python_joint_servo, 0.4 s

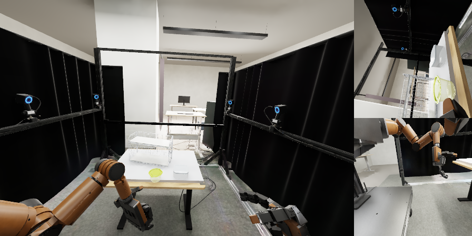R joints 68 -80 67 114 -72 -41 -31, 502 -346 155, -4 98 -20, -70 12 71, 150, tips -95 -45 167, -183 -206 116, -161 -231 110, -37 -90 43, -19 -109 35. L joints -126 -82 -88 83 -30 -105 -1, 675 156 52, 94 -33 -1, -26 -73 -64, 151, tips -94 46 167, -183 207 115, -160 232 111, -37 91 43, -19 109 35. Torso joints 315. Base. Head 0 12. Camera 73 -4 666, 98 0 -20, 1 -100 5
right.servo_j([1.192, -1.397, 1.168, 1.998, -1.254, -0.723, -0.544])
right.gripper.move(0.150)
right.move_thumb(-0.095, -0.045, 0.167)
right.move_index(-0.183, -0.206, 0.116)
right.move_middle(-0.161, -0.231, 0.110)
right.move_ring(-0.037, -0.090, 0.043)
right.move_little(-0.019, -0.109, 0.035)
left.servo_j([-2.200, -1.439, -1.542, 1.443, -0.526, -1.838, -0.018])
left.gripper.move(0.151)
left.move_thumb(-0.094, 0.046, 0.167)
left.move_index(-0.183, 0.207, 0.115)
left.move_middle(-0.160, 0.232, 0.111)
left.move_ring(-0.037, 0.091, 0.043)
left.move_little(-0.019, 0.109, 0.035)
torso.move(0.315)
base.move(0.000, 0.000, 0.000)
head.move(0.000, 0.202)

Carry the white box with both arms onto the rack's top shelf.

right.servo_j([1.249, -1.365, 1.108, 1.999, -1.141, -0.776, -0.553])
right.move_index(-0.184, -0.206, 0.116)
right.move_middle(-0.161, -0.231, 0.111)
right.move_ring(-0.038, -0.091, 0.042)
left.servo_j([-2.248, -1.429, -1.451, 1.392, -0.489, -1.814, 0.091])
left.move_middle(-0.159, 0.231, 0.111)
left.move_ring(-0.037, 0.091, 0.042)
left.move_little(-0.019, 0.109, 0.034)
torso.move(0.355)
